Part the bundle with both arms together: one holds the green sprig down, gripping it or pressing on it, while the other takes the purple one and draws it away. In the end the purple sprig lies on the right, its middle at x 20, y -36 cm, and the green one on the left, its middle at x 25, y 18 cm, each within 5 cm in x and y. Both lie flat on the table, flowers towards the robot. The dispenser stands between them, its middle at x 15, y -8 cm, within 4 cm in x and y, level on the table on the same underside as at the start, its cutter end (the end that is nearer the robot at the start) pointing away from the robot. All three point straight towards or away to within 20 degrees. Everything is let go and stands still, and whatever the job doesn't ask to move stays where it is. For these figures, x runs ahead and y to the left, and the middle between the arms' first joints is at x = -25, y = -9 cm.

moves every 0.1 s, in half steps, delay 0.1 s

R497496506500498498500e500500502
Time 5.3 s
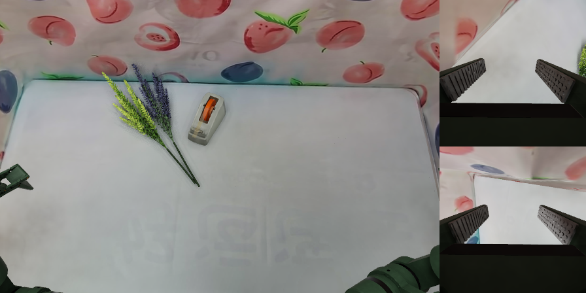C563 R610697324497587550514550414087e576685280 L395706324499596529571481568087e415688271

R492486523505492494500e500496504
R484472549509482489500e497494508
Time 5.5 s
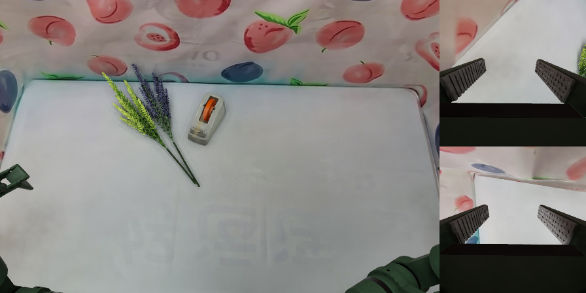C563 R610696326497586550516550415087e576684280 L395706324499596529571481568086e415688271

R470458572512474481500e497490512
R452446588514466477500e495488514
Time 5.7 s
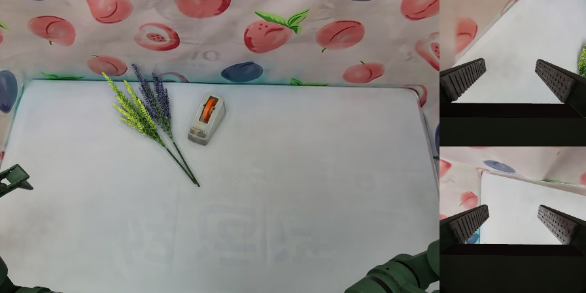C563 R608692332497585553525552418087e576684281 L395706324499596529571481568086e415688271

R429436600516460473500e494484520
R404426610519454470500e492480519
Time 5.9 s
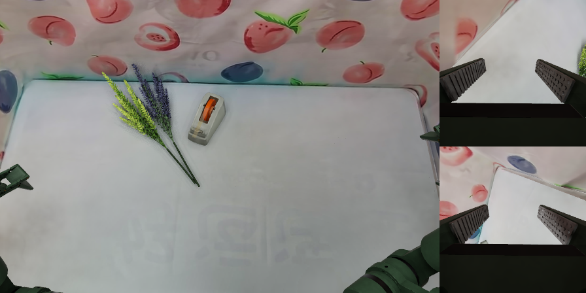C563 R601686342497582558541554426087e575682282 L395706324499596529571481568086e415688271

R376424609521448470500e490478523
R348424603521444468500e490476523
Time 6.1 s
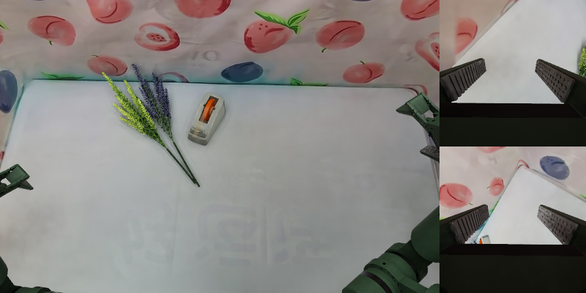C563 R590678355495577563560553440087e574680285 L395706324499596529571481568086e415688271

R323434589519442468500e490474523
R303448571519440468500e490472523
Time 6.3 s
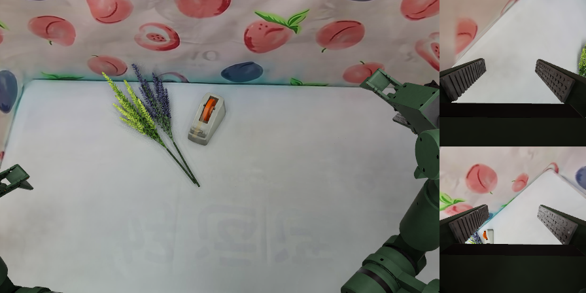C563 R572670365490573568577549459087e573677287 L395706324499596529571481568086e415688271

R291468550515440469500e488472521
R287494525511442469500e486468523
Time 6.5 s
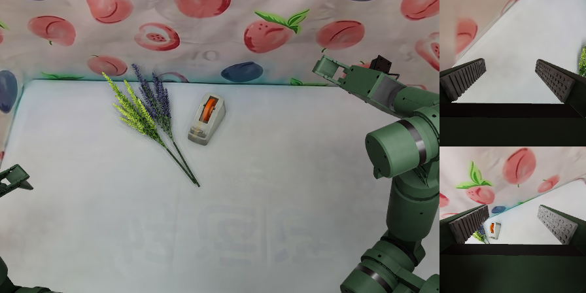C563 R549665372483570569589541481087e572674289 L395706324499596529571481568086e415688271

R291518506509444471500e488468521
R306544489502446472500e488468519
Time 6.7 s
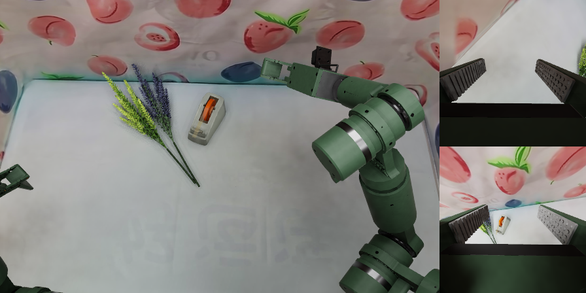C563 R526665374475570567595531503087e570671292 L395706324499596529571481568086e415688271

R327566477498452474500e486466519
R352582471496460476500e486466517
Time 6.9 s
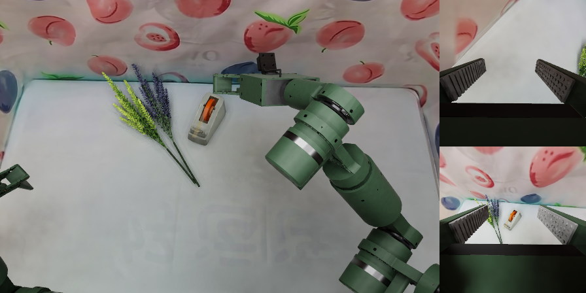C563 R505671373469572562595521522087e569668294 L395706324499596529571481568086e415688271

R382594469492466477500e487466515
R410598474490474479500e487468513
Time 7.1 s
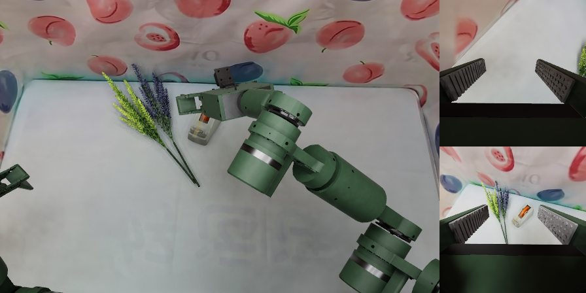C563 R490680369467576556592514536087e568664295 L395706324499596529571481568086e415688271

R435598480490480481500e487470511
R457592486491486485500e489476509
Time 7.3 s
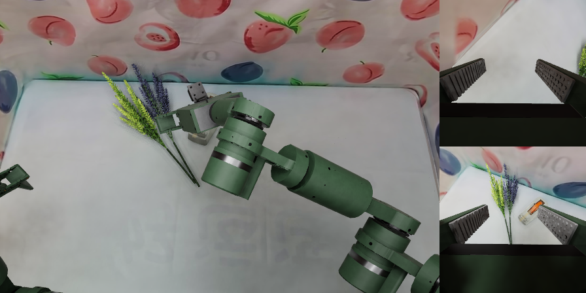C563 R480691366468581549589509544087e566661297 L395706324499596529571481568086e415688271

R474582494491490487500e491478507
R486572499491494489500e492478505
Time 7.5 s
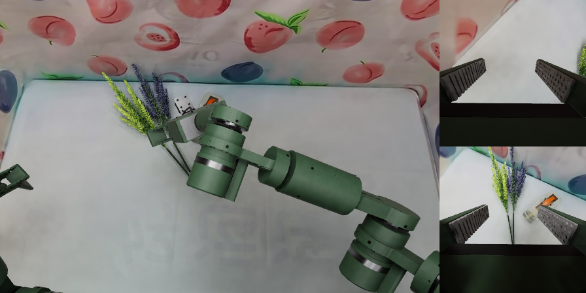C563 R476701365470584545587506548087e565658298 L395706324499596529571481568086e415688271

R494558503495498493500e493482505
R501544508496500496500e496488504
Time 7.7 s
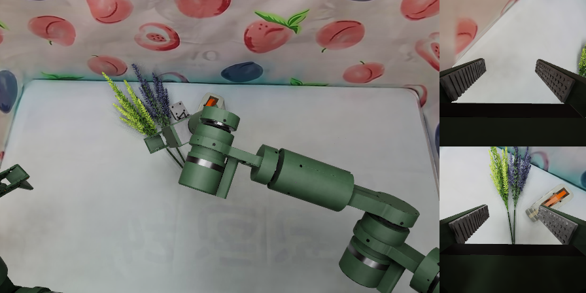C563 R475708365472586542587505550087e564656298 L395706324499596529571481568086e415688271

R505530508496500496500e494488501
R502516504e494492501
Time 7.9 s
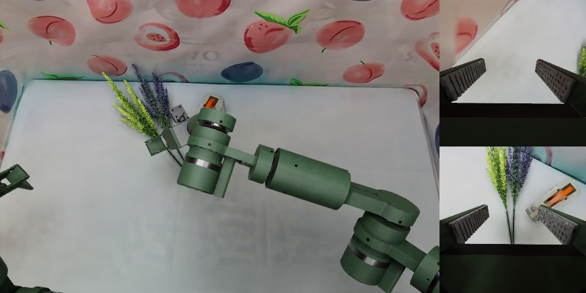C563 R475712366473587541587504549087e564655298 L395706324499596529571481568086e415688271

R500506502e498496500
hold
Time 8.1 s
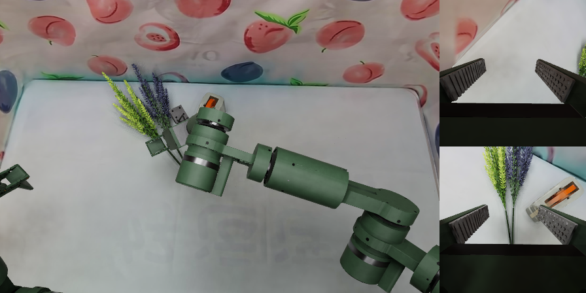C563 R475714366473588540587504550087e564655299 L395706324499596529571481568086e415688271

hold
hold
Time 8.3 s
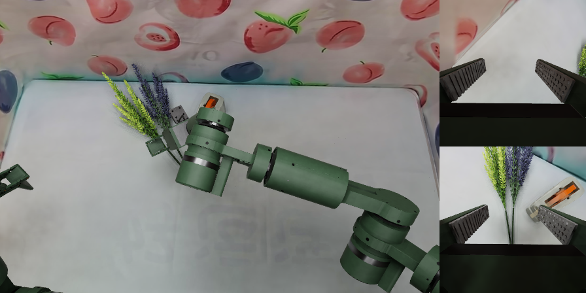C563 R475714366474588540587503550087e564655299 L395706324499596529571481568086e415688271

hold
L504500504e502498502
L510502519e505494508
L521502536496500498500e513488515
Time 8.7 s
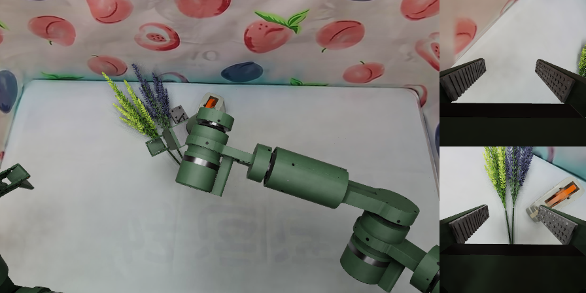C563 R475714366474588540587503550087e564655299 L396707325499596529571481568086e416688272

L534504551494502495500e518480526
L545504564496502496500e522476528
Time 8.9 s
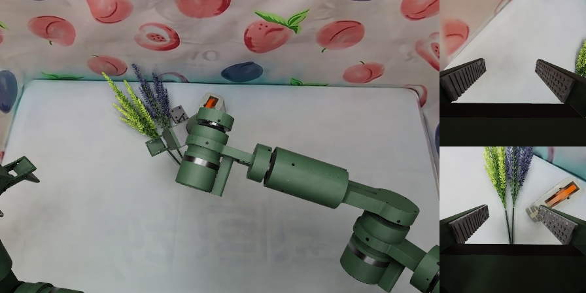C563 R475714366474588540587503550087e564655299 L398707330500596527571481568086e417687274

L556506571494502495500e527472531
L567508578492504495500e531464535
